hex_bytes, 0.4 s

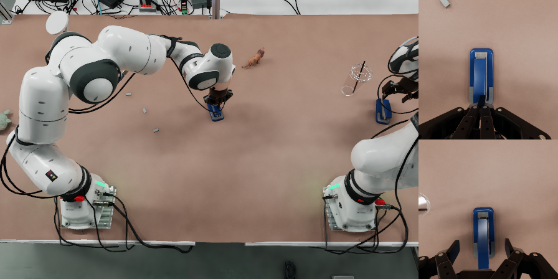R 805 1055 674, 0 100 0, 97 0 -23, 80. L 30 1069 656, 0 100 -1, 96 0 29, 1. Camera 1137, -1 91 42, 100 1 0

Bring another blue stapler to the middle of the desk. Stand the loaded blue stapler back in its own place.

80080080080080080019F7FA8017FD8008008003F5
